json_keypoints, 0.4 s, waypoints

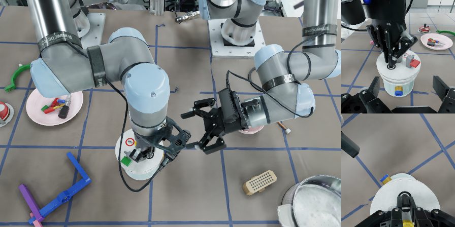R 623 -7 155, 0 -1 -100, 82 -57 0, 16. L 580 85 192, 9 -89 -44, -99 -10 1, 88. Camera 876 14 801, -50 5 -86, 1 100 5
{"right": {"points": [623.1, -6.4, 274.7, 608.1, 2.9, 154.7, 637.5, -17.3, 154.7]}, "left": {"points": [569.9, 191.7, 244.7, 526.8, 79.1, 192.3, 633.8, 90.1, 191.1]}}

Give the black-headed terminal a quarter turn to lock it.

{"right": {"points": [624.0, -7.4, 274.7, 614.0, -1.5, 154.7, 633.4, -14.6, 154.7]}}
